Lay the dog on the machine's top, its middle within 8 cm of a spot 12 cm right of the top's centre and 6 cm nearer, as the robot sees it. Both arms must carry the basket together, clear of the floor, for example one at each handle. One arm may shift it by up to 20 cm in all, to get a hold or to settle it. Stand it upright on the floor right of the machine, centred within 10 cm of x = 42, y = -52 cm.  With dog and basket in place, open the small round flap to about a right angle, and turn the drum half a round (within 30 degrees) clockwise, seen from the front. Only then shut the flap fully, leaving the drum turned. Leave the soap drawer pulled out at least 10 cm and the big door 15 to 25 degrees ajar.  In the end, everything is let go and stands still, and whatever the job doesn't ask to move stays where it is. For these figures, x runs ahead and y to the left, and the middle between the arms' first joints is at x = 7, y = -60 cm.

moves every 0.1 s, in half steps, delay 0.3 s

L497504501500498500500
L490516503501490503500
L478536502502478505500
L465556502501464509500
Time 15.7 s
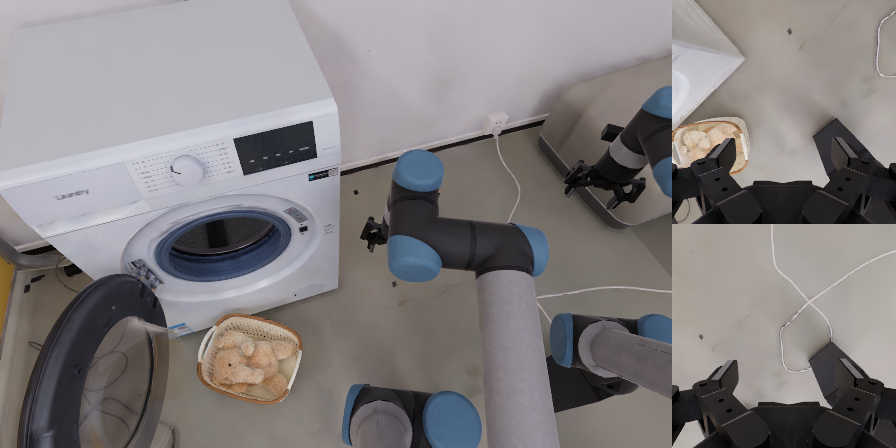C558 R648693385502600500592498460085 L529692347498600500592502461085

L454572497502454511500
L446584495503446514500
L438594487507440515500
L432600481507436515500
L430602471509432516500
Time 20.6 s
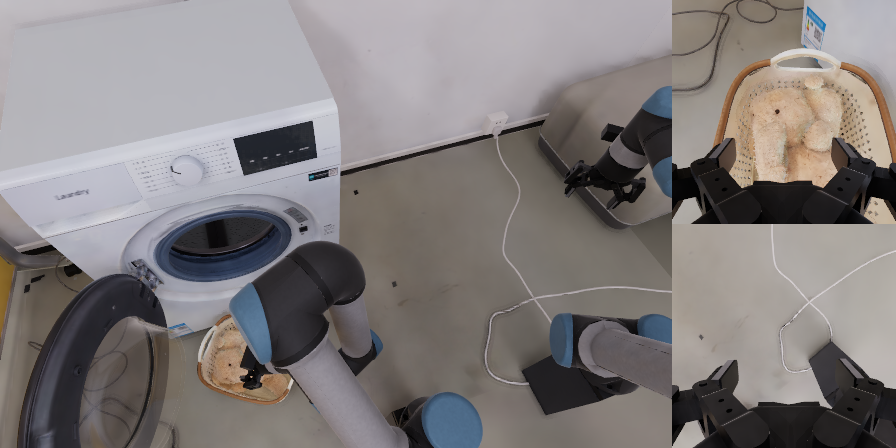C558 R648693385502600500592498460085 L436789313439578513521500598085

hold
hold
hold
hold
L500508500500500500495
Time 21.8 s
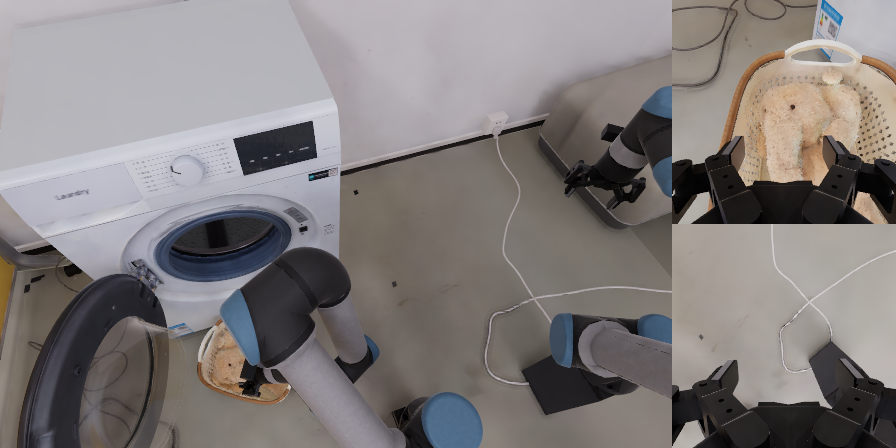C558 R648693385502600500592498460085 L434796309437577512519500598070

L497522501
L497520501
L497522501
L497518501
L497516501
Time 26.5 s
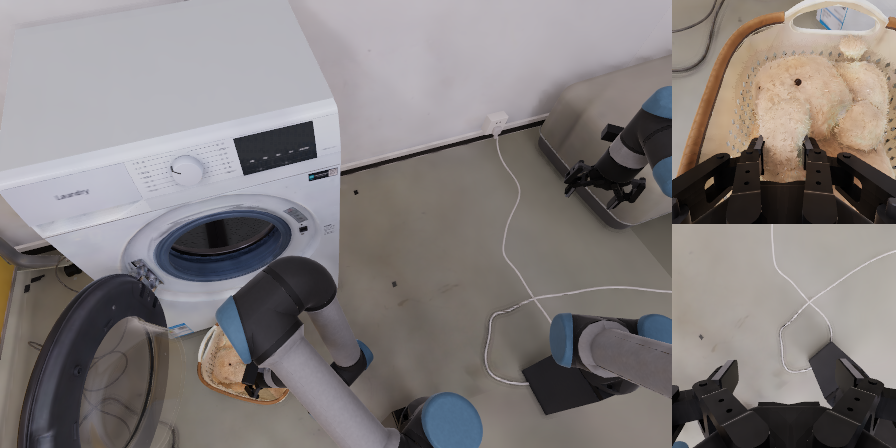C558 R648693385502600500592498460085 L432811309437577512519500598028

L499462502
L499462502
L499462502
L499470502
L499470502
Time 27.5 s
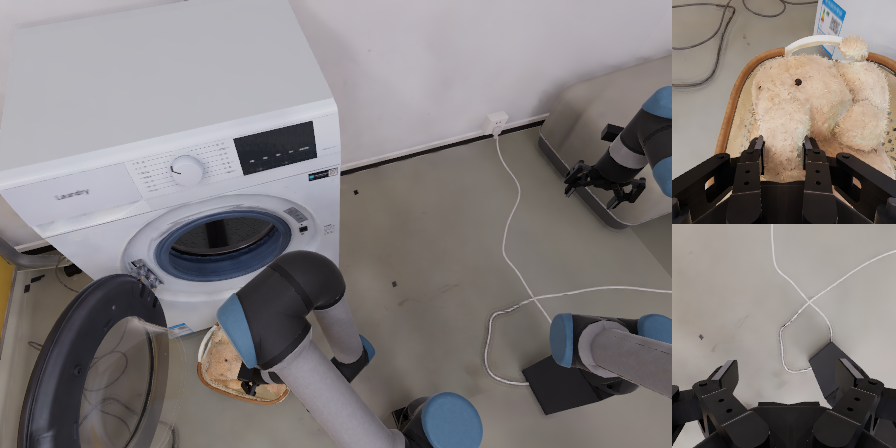C558 R648693385502600500592498460085 L432798309437577512519500598028

L500462500
L500466500
L500466500
L499466502
L499462502
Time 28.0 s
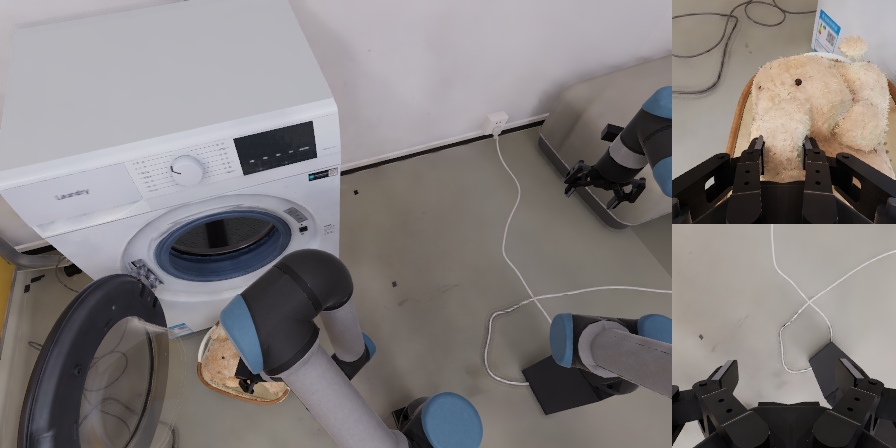C558 R648693385502600500592498460085 L432790309437577512519500598028

L499462502
L500462500
L500462500
L500462500
L499466502
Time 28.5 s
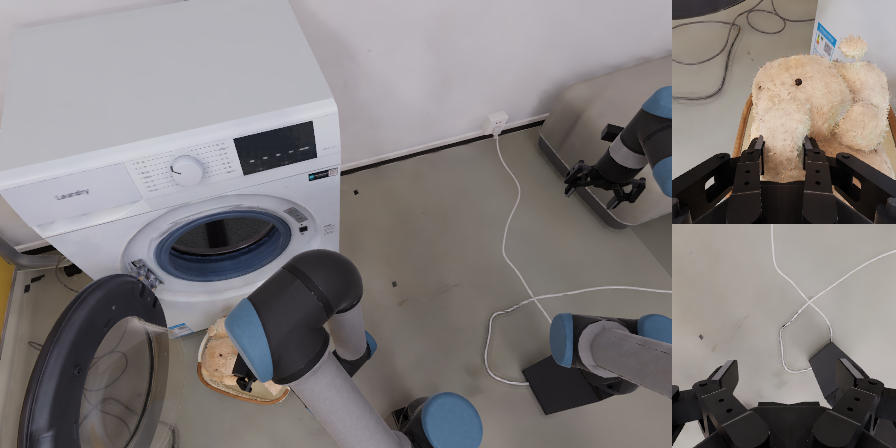C558 R648693385502600500592498460085 L432783309437577512519500598028

L499480502
L500490500
hold
L500496500
L499496502
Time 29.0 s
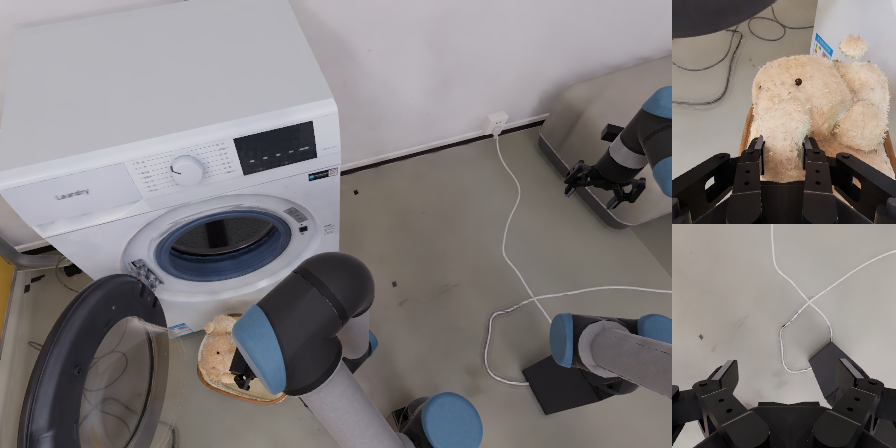C558 R648693385502600500592498460085 L432777309437577512519500598028

L499496502
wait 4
L501494503
L502482507
L502462511501502498490
L504440517500504496490
L508422518501504492490
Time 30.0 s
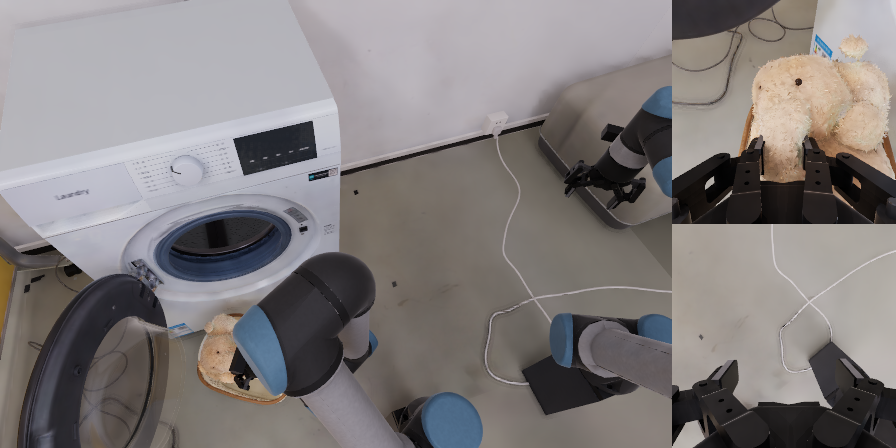C558 R648693385502600500592498460085 L432776309437577512519500598028

L515408516499504491490
L524398511499506491490
L533394504499506491490
L542394497502506490490
L549398489502506490490
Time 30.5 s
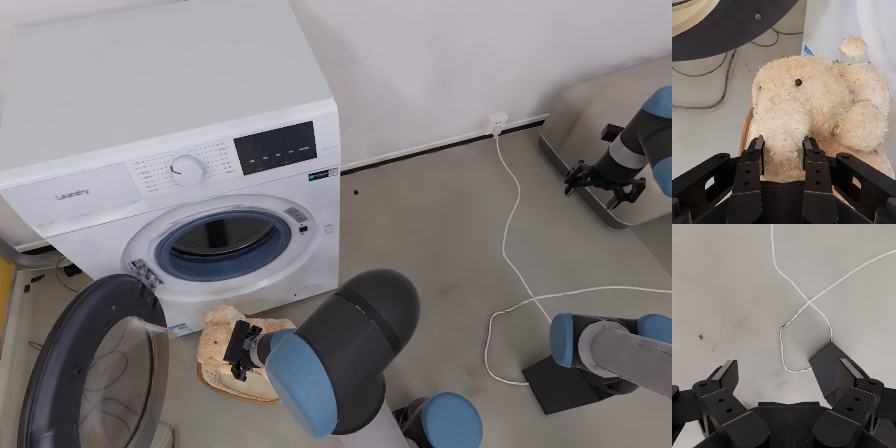C558 R648693385502600500592498460085 L434761313441580514522499598028

L556406481499506491490
L559418475499504491490
L557432474498504493490
L550446476500504494490
L539462481500504496490
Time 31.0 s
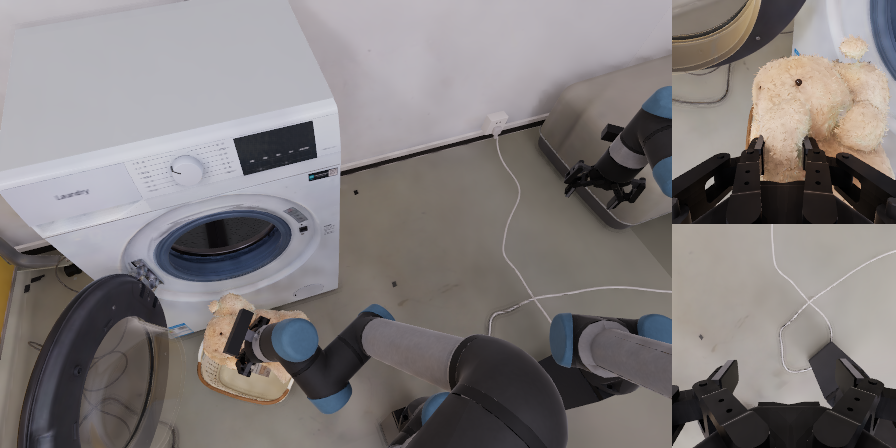C558 R648693385502600500592498460085 L444738310448584516526498597028

L525478486
L511492493
hold
hold
hold
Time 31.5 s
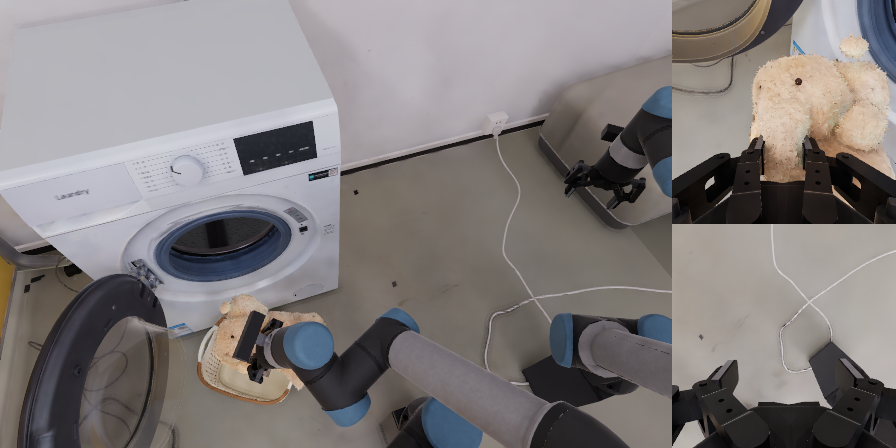C558 R648693385502600500592498460085 L453728305451586517528497596027

hold
L496480511502502501490
L487424536509508505490
L481340561515518510490
L487254574523526517490
L511190562528530521490
L515284534520520516490
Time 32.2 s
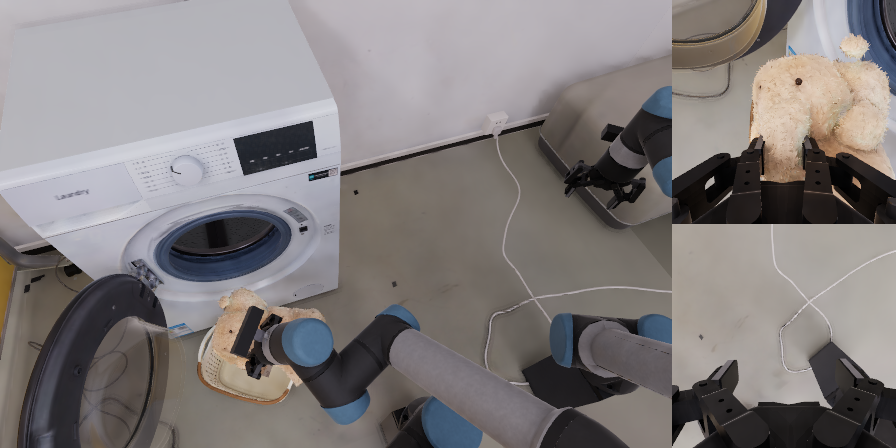C558 R648693385502600500592498460085 L452720309451585520530495595027

L540272507519522518490
L567254482520524520490
L560276482519520518490
L570314467515518516490
L571344459511516515490
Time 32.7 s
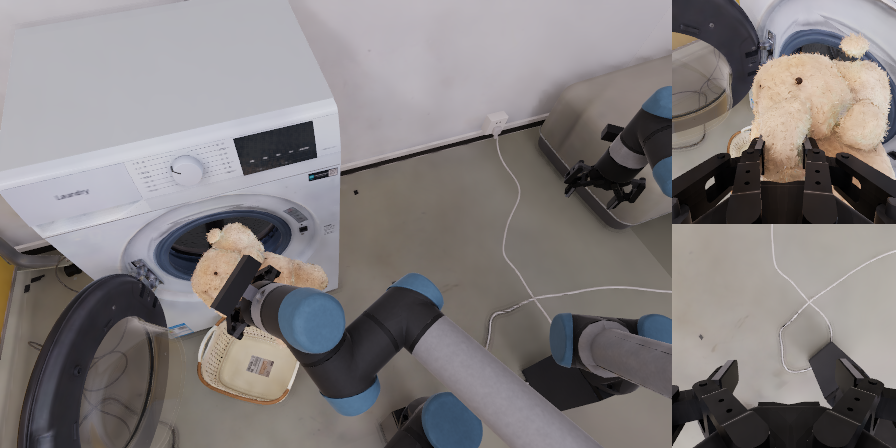C558 R648693385502600500592498460085 L455666318446573543549485586027

L575340454513516516490
L537428476506506507490
L509480493
L501496498
L501496498
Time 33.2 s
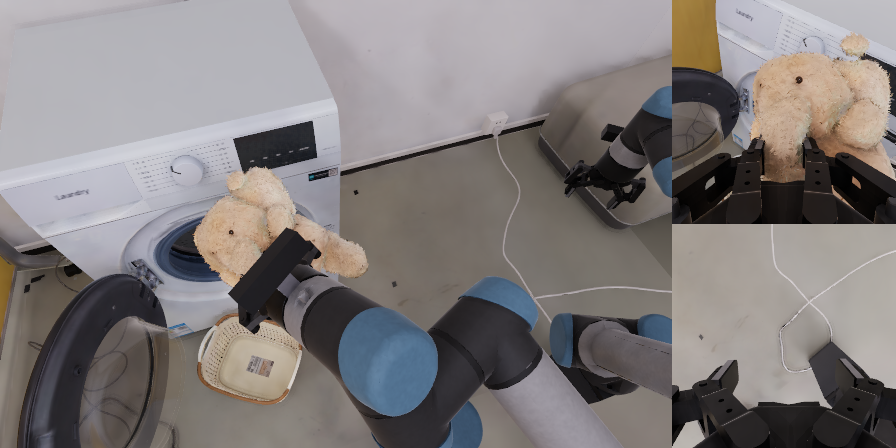C558 R648693385502600500592498460085 L471626310445560558562483576027

L501496498
L501496498
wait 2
L497494503
L491482512
L482462530497502501490
L473444548496504500490
L464430566494506500490
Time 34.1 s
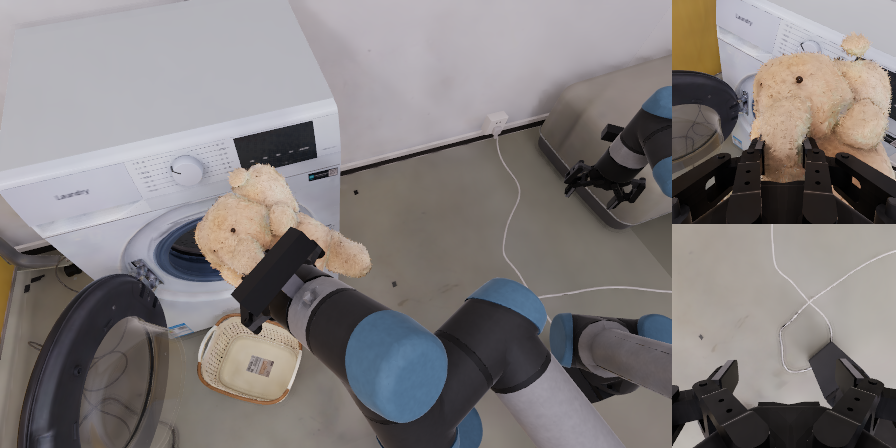C558 R648693385502600500592498460085 L471624310445560558562483576027

L454420581494506500490
L448414598492508499490
L444412614492508499490
L444416626489510500490
L441422638491510501490
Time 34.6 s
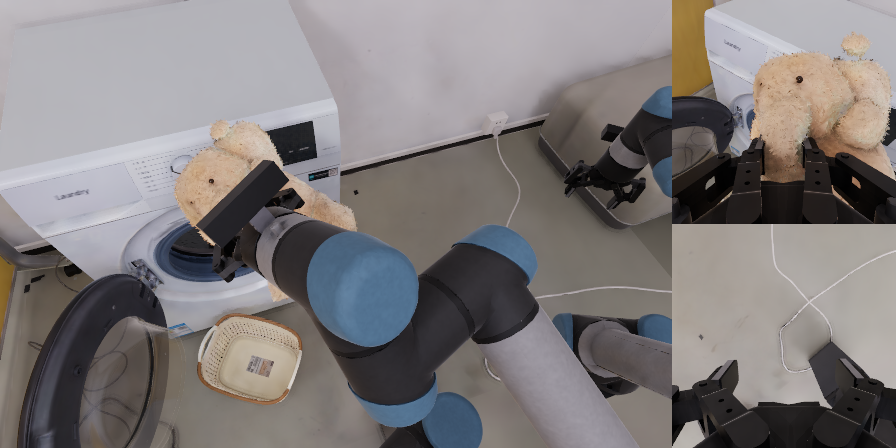C558 R648693385502600500592498460085 L464610322447562558565485575027

L442432647489510500490
L446444655489510500490
L451458659489510500490
L455472658489510500490
L461486654491508501490
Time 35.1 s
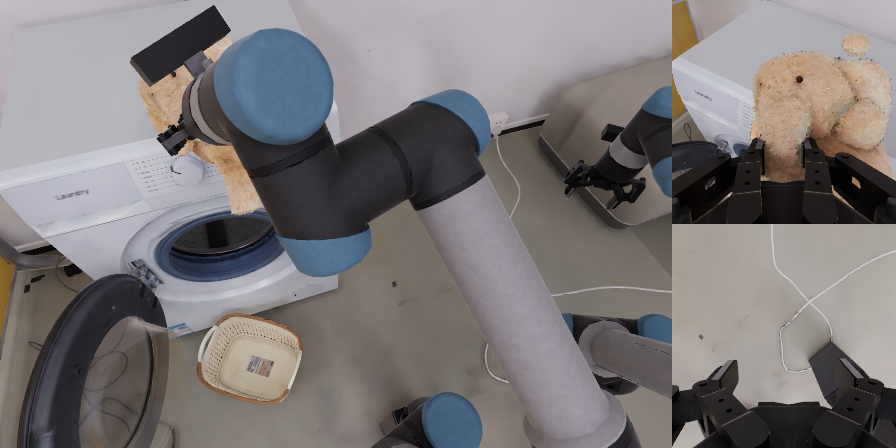C558 R648693385502600500592498460085 L451591352451566557570491571027

L468496646490508503490
L477506635491508501490
L484514622491508501490
L488518605493508502490
L493520587493506502490
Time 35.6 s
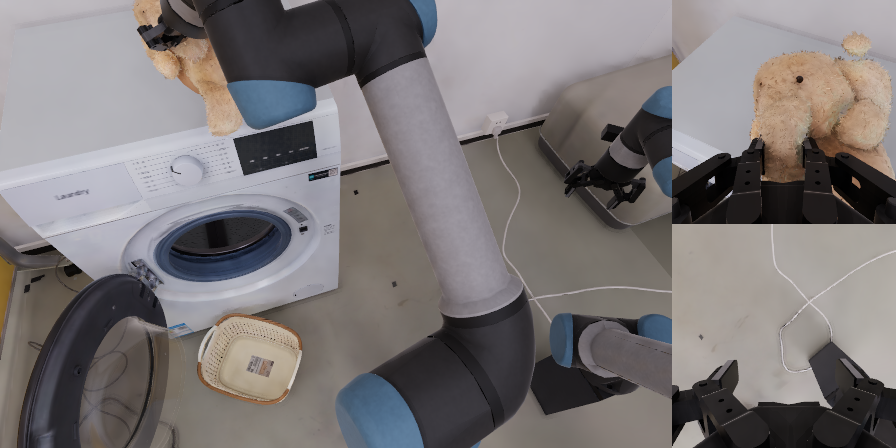C558 R648693385502600500592498460085 L442586386454569556575496566027

L496518562496504500490
L498514540
L499508519
L501504509
L500504504
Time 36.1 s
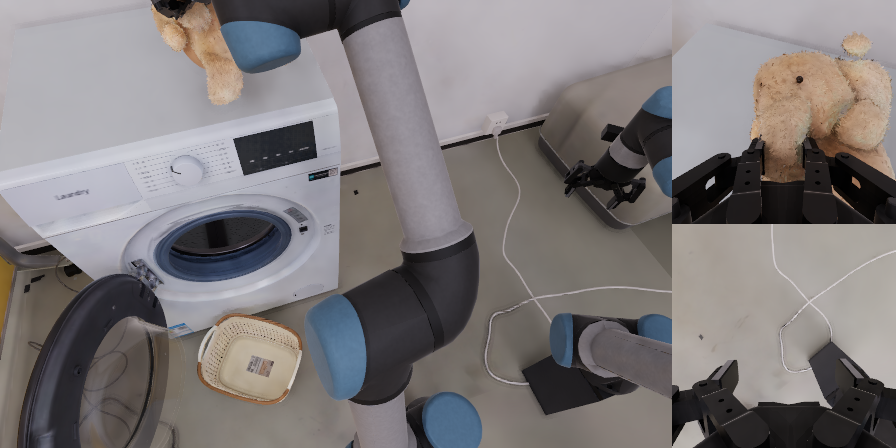C558 R648693385502600500592498460085 L440589405456572554578500563027

L500504504
hold
hold
hold
hold
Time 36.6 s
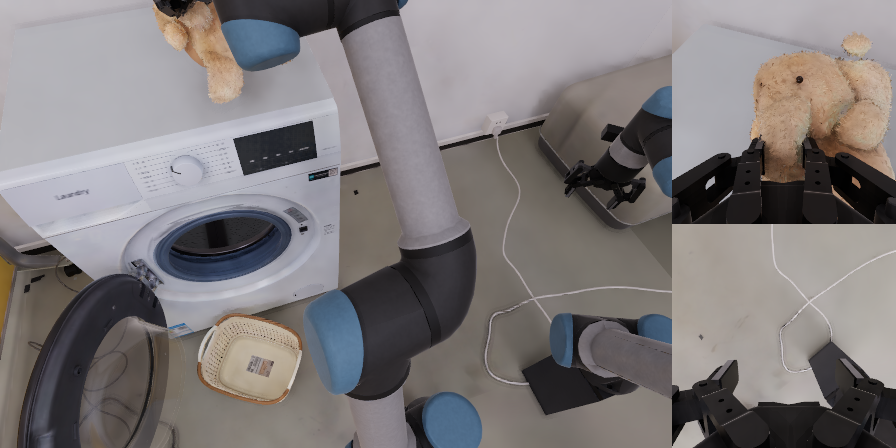C558 R648693385502600500592498460085 L440589407456572554578500563027

L499506504
L496512505
L495516507498500499490
L496514505
L494512504
L495512502498500499490
L495510502
L496508500
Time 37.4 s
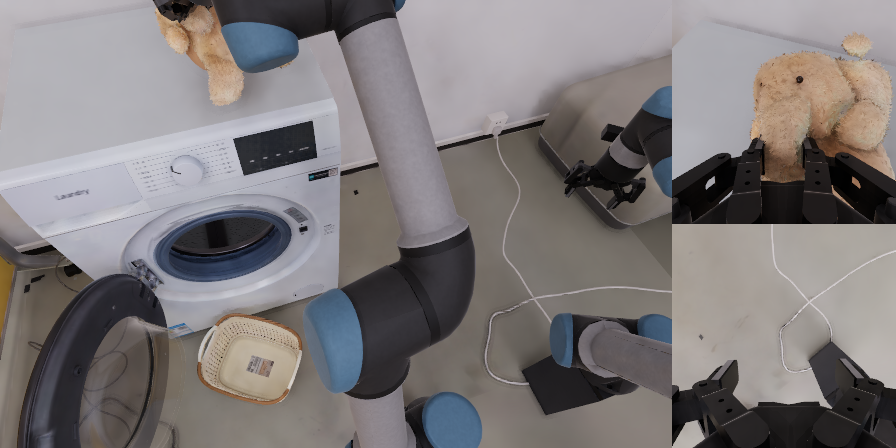C558 R648693385502600500592498460085 L439592408457572554578500563027

L495510502
L496508500
L496506500499500497490
L496504499
L497502497
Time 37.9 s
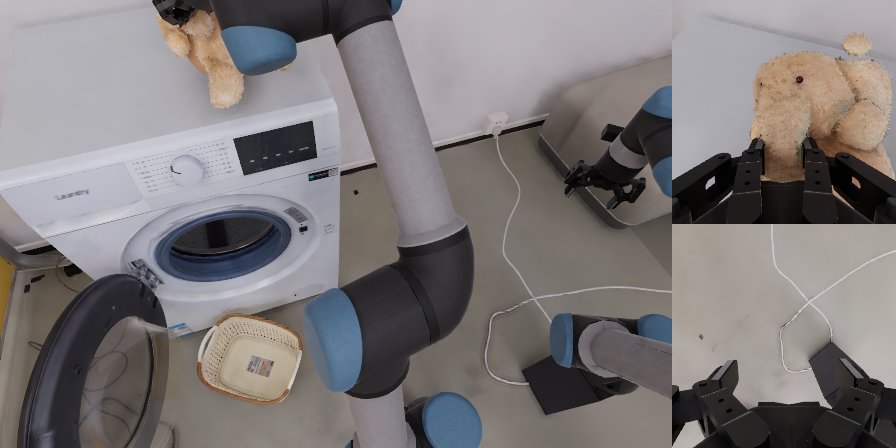C558 R648693385502600500592498460085 L438595410457573553578500563027

L497504497
L497502497
L494502498
L495502496
L495500496
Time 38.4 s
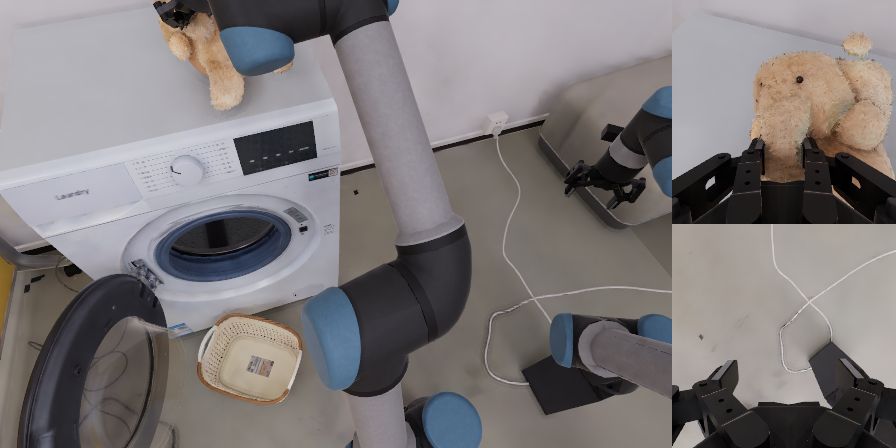C558 R648693385502600500592498460085 L438597410458574552578500563027

L497502497
L497500497
L496502499
L496502499
L497502497
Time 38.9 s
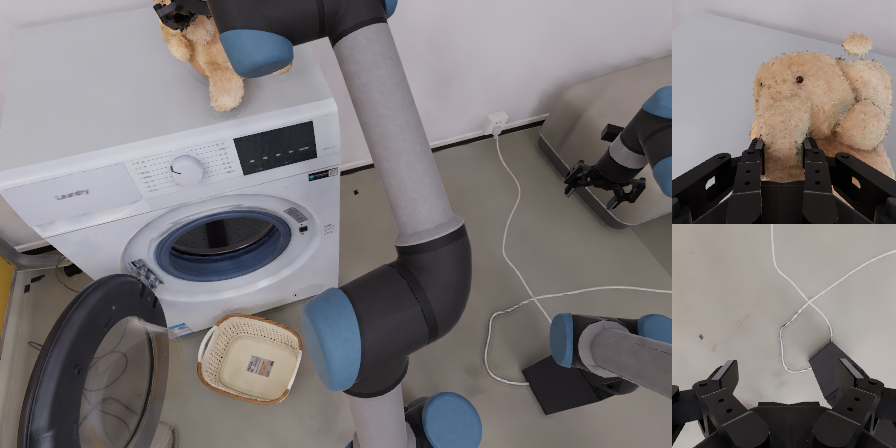C558 R648693385502600500592498460085 L437598411458574552578500563027

L497504497
L497500497
L497498497
L498496495
L498498495
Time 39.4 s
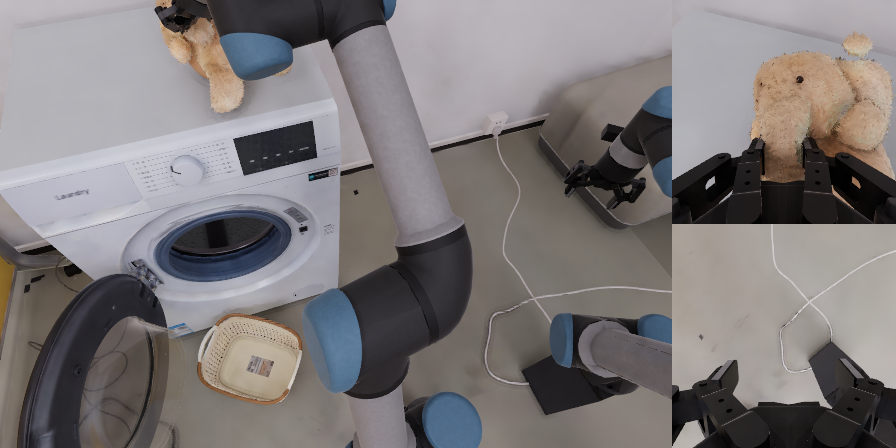C558 R648693385502600500592498460085 L437599411458574552578500563027

L498498495
L497498497
hold
L501498498498500499536
L500498500498500499536
L500500500498500499536
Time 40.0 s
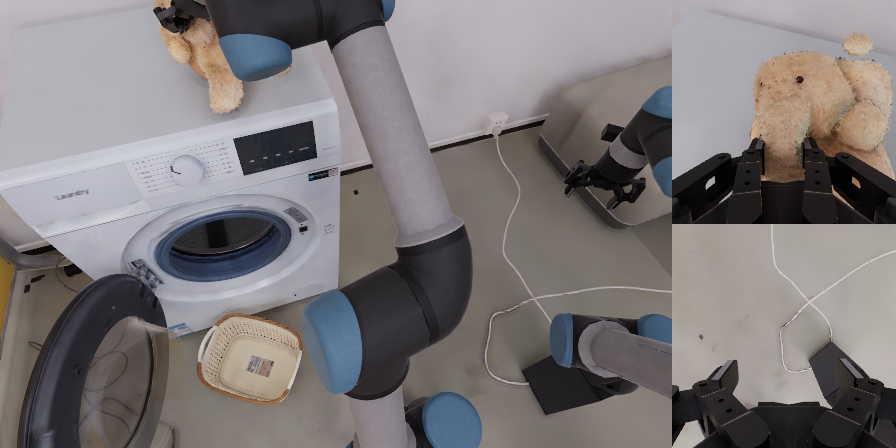C558 R648693385502600500592498460085 L437599411458574552578500563027

L499502502500500500528
L500502500500500500516
L500500500500500500505
hold
hold
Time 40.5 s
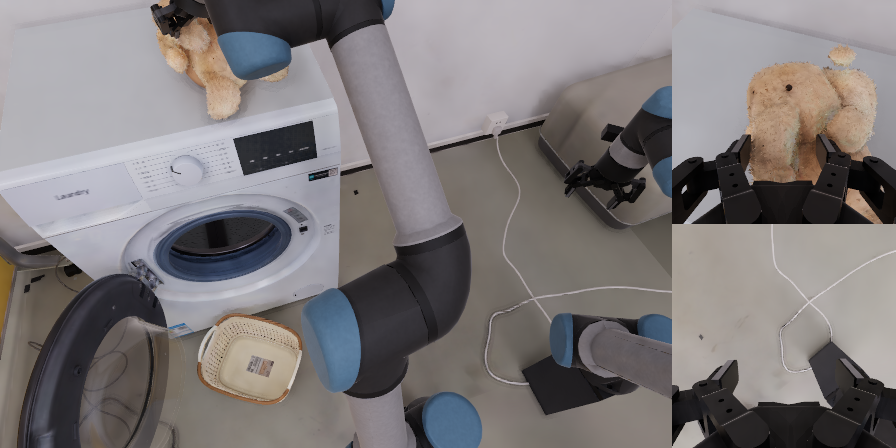C558 R648693385502600500592498460085 L437599411458574552578500563060

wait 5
L503496497
L507488492
L512480485
L515474482502500501500
L516472480
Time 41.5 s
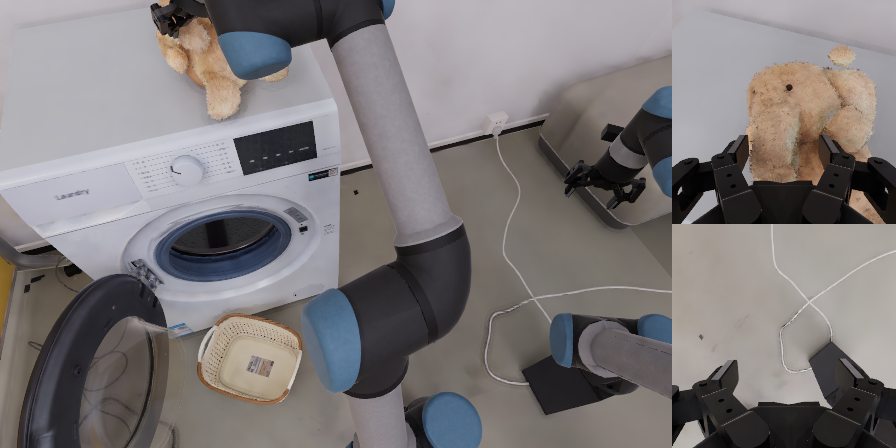C558 R648693385502600500592498460085 L437598410458574552578500563063

L513474483503500503500
L513474483
L515474482
L519470479
L515474482504502501500
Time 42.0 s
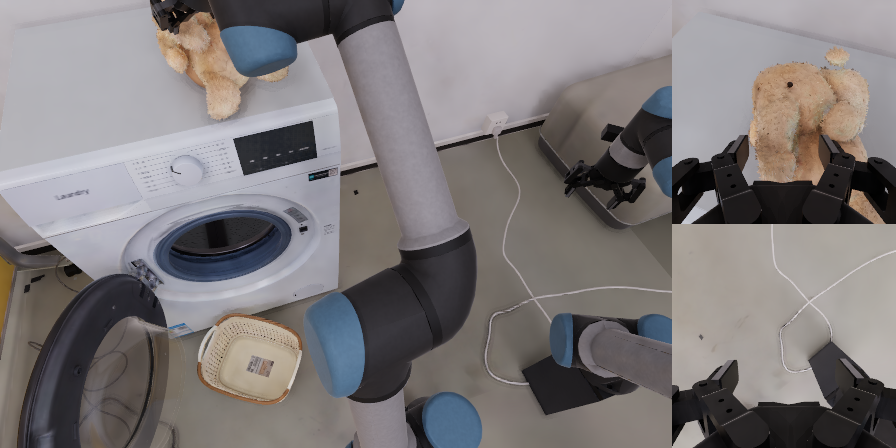C558 R648693385502600500592498460085 L439594407457574552578500563063

L515472482
L515472482
L517468479
L513474483
L509482488
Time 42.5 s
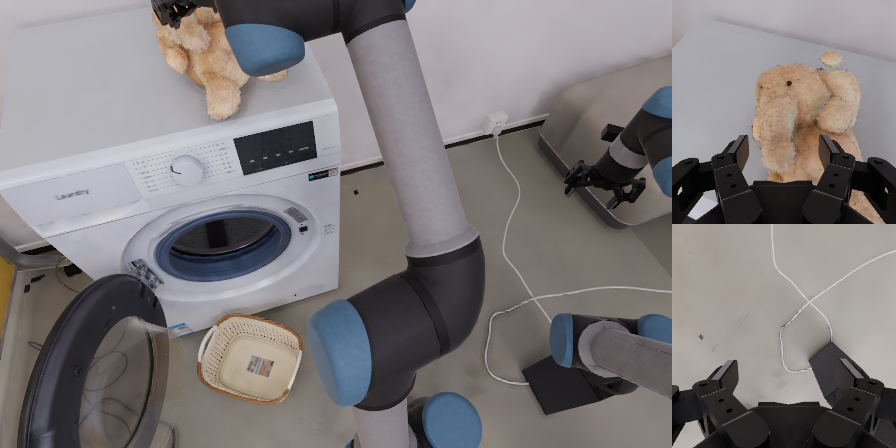C558 R648693385502600500592498460085 L442589403457573554578500562063

L506490496
L503496497
L503496499
L503496499
L503494499
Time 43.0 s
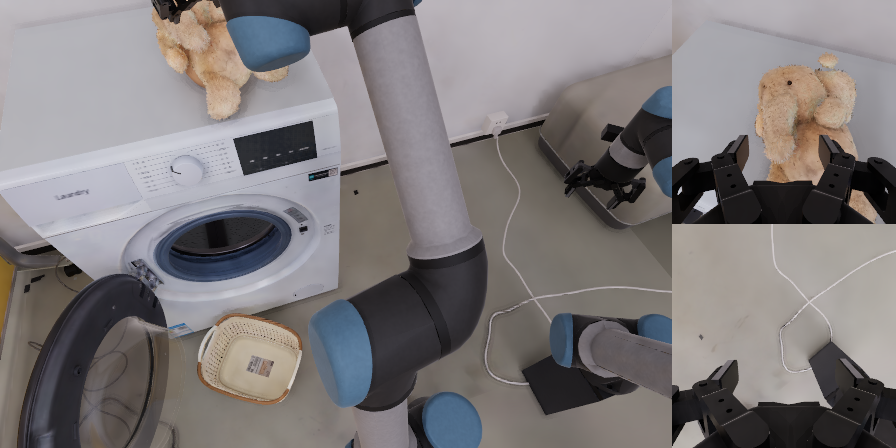C558 R648693385502600500592498460085 L443586401457573554578500562063

hold
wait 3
L504496491502498501500
L515490465
L532482427501496503500
L547476387
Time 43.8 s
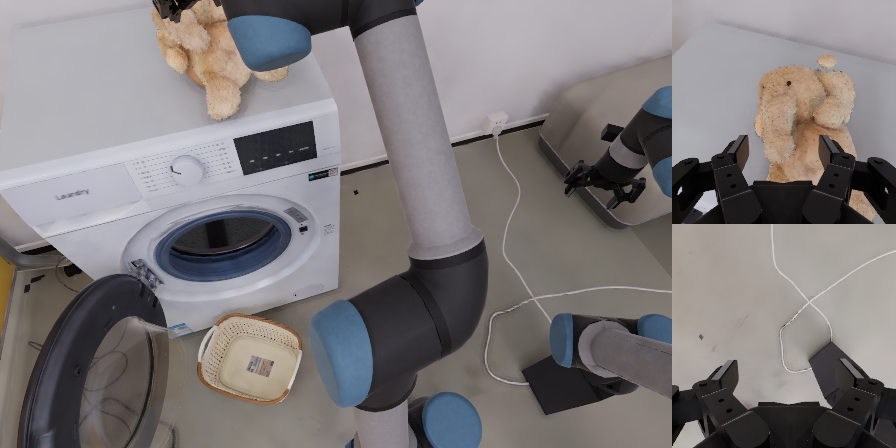C558 R648693385502600500592498460085 L444586401457572554578500562063

L560478358500496500500
L568488338500494500500
L573506324502492501500
L572524320501492503500
L570538327
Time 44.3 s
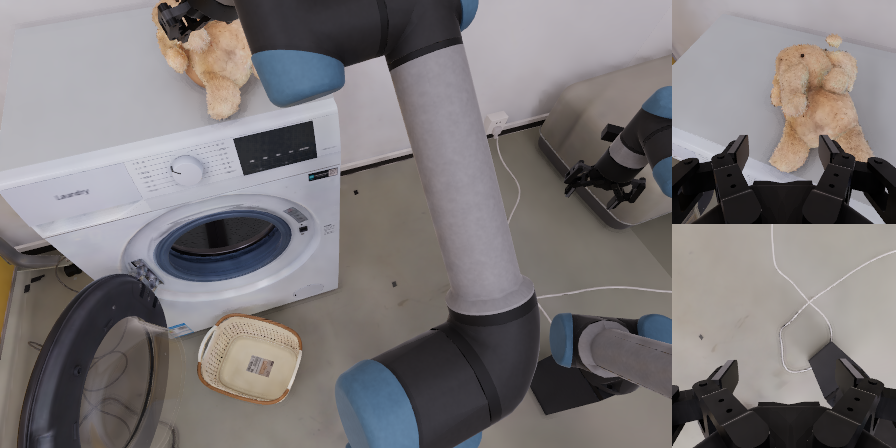C558 R648693385502600500592498460085 L453582380455572553577500564063

L563546344500496500500
L554550369502496501500
L540546400
L523534438
L508516473
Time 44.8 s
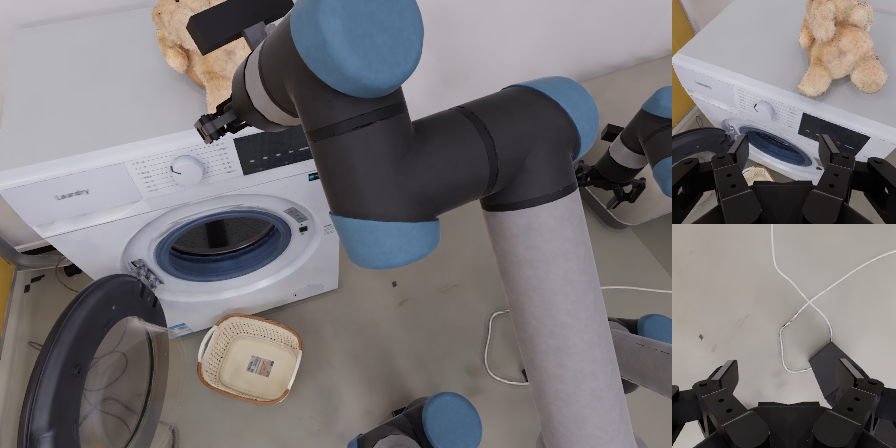C558 R648693385502600500592498460085 L469588341452571552574500568063

L500504494
hold
hold
hold
R492504505500498500500
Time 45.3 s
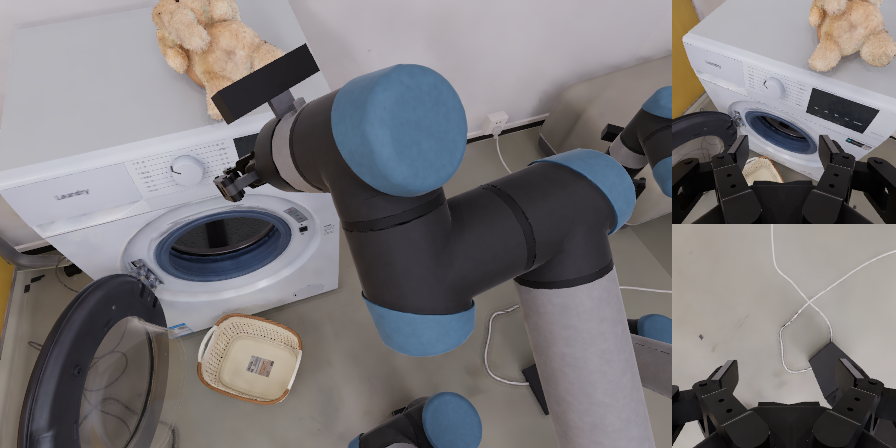C558 R648693385502600500592498460085 L473593330451571552573500569063

R470518518501492503500
R435538535503482503500
R395562546504474506500
R356582546503466508500
R321602533500462511500
R294618507500458511500
R277632473500456511500
R273638438500454511500
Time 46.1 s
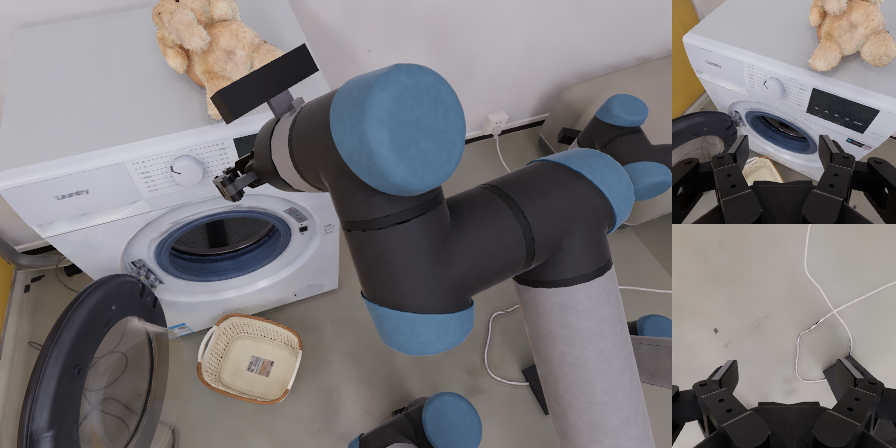C558 R627705393497600502597503476085 L473594330451571551573500569063

R284640403498454512500
R304636379496456511500
R335626365496462509500
R372606370497468507500
R411582389498476506500
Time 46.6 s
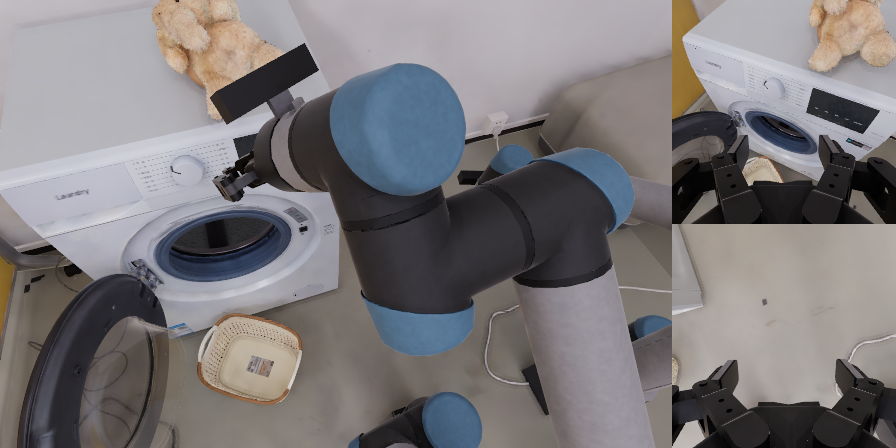C558 R578734383488599500599512511085 L473593331451571551573500569063

R449552427497484503500
R477526464497492501500
R495508490
hold
hold
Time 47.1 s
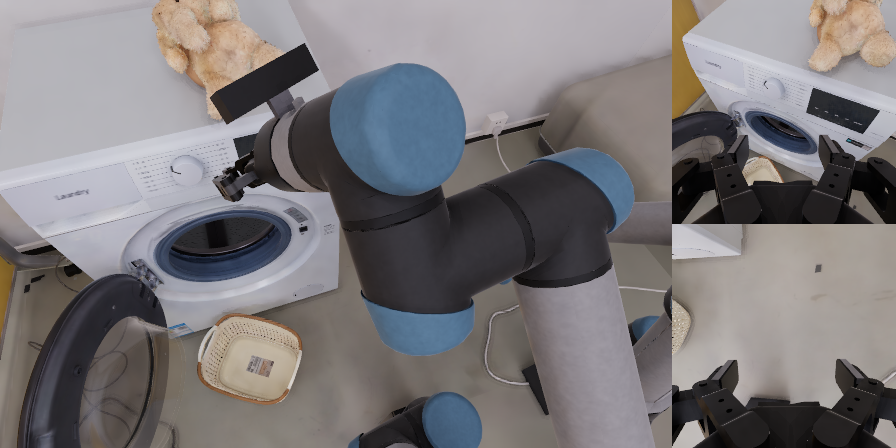C558 R555753360483598495594517531085 L473593331451571551573500569063

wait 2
R494502498
R475506499499504497500
R448508497499510497500
R416514496500516496500
R393520489500520496500
R371530479500522496500
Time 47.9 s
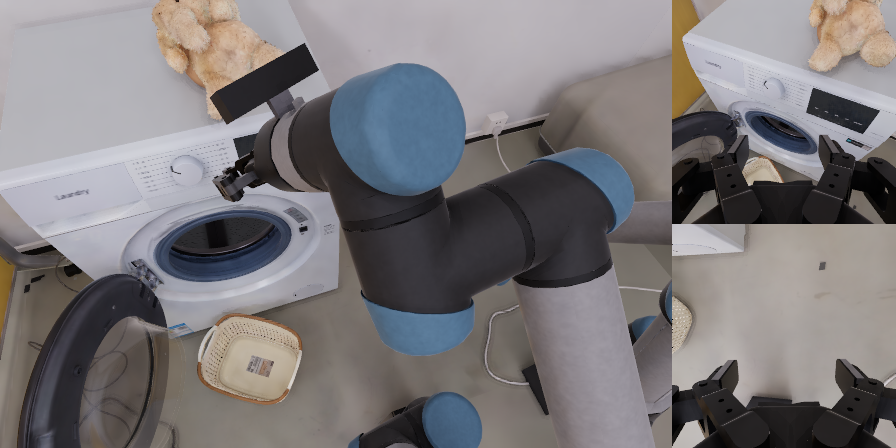C558 R552754360484599494594517530085 L473593331451571551573500569063

R355538464500526496500
R344548449501528496500
R338556432501530496500
R338566415501530498500
R343572400501530498500
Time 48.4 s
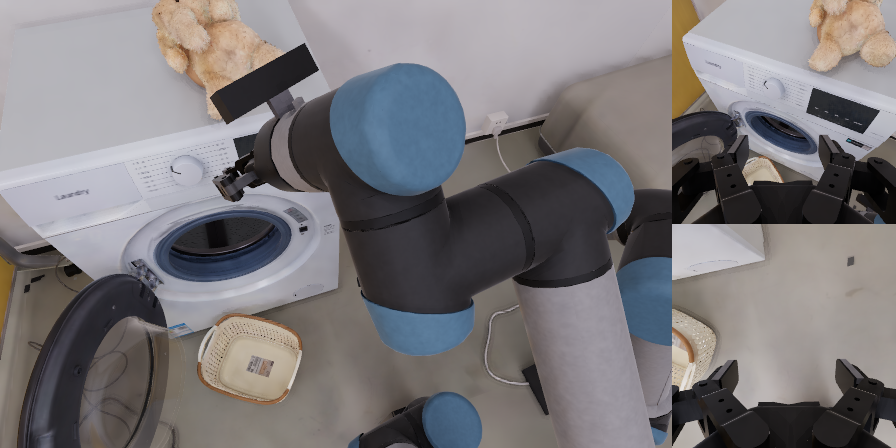C558 R525760355486599497598514514085 L473593331451571551573500569063

R356576388501530498500
R372578381503528499500
R389576381502526501500
R408570388502522501500
R430560403500518500500
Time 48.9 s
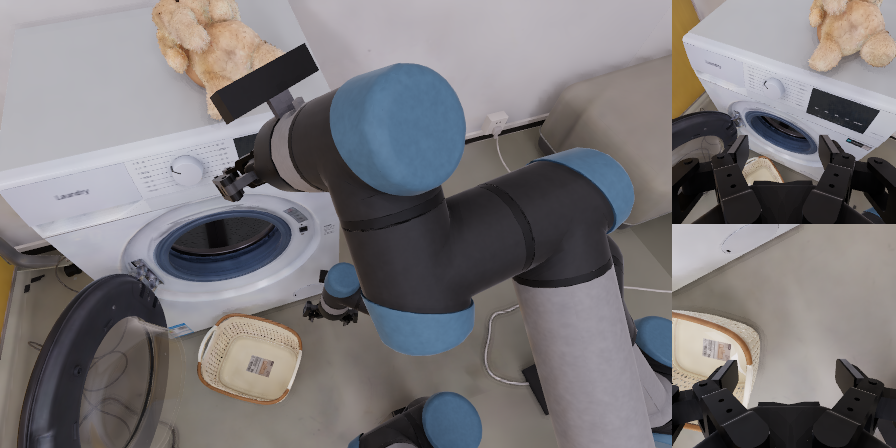C558 R490775335487599501599513490085 L473593331451571551573500569063

R452548424500514500500
R472532451500508500500
R488514476
R497504492
hold
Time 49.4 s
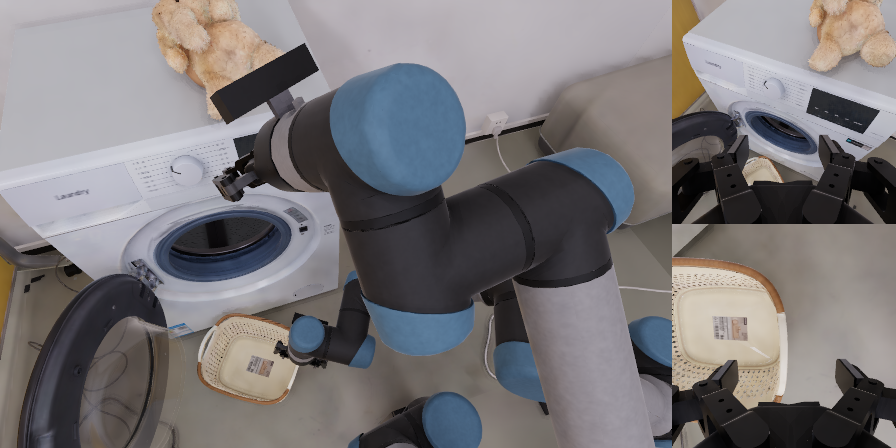C558 R473788313487599503596514476085 L473593331451571551573500569063

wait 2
R500506500500500500495
R498512499500500500495
R496520499500502500486
R496522499500502500491
R496520500500502500492
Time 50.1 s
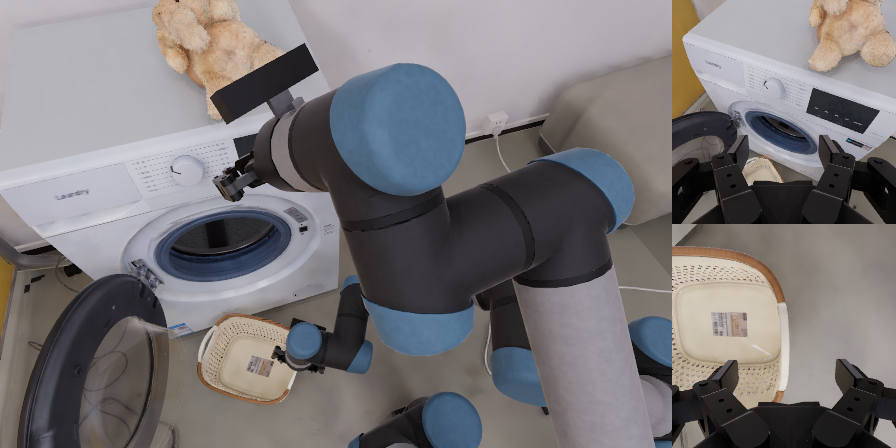C558 R472790311487599503596513475082 L473593331451571551573500569063

R496518500500500500490
R494516500501500503491
R496516499501500503491
R496514499
R498514499500502500491
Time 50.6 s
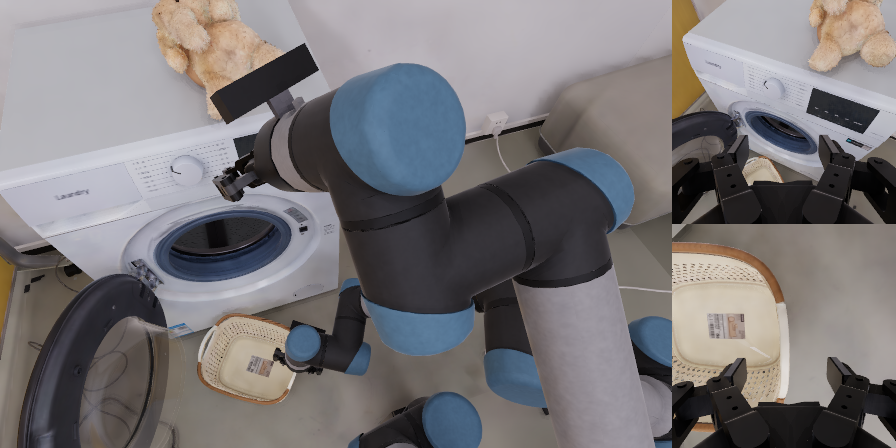C558 R471794311487599503596513474066 L473593331451571551573500569063

R496512499500502500490
R496512499500502500491
R496510499
R497510501
R498508499
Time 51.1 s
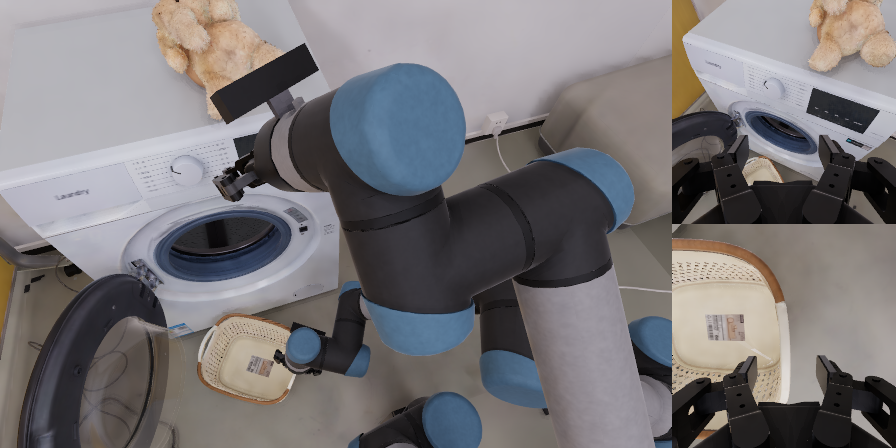C558 R470797311487599504595514473052 L473593331451571551573500569063

R496506499
R496506500500500500490
R497506501500500500490
R498506499500500500491
R498506499
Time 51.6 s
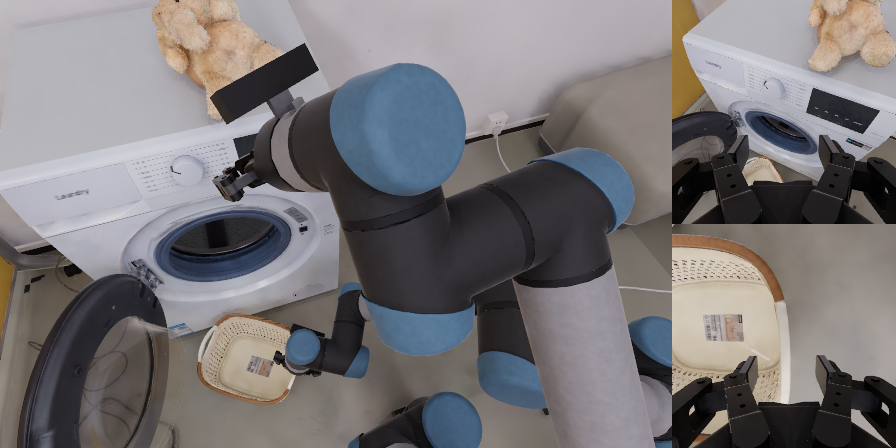C558 R470799311487599504595514473052 L473593331451571551573500569063

R497506501
R499508502
R497506501
R497506501
R497506501
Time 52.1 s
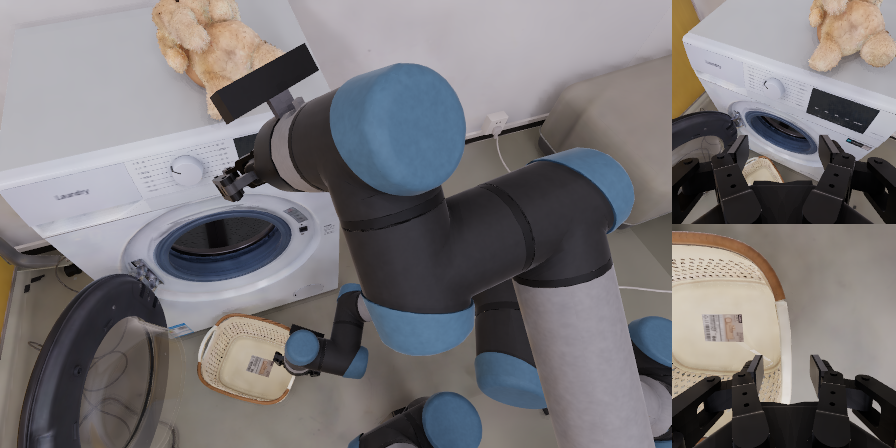C558 R470800311487599504595514473042 L473593331451571551573500569063

R500506500
R497506501
R497504501
hold
hold
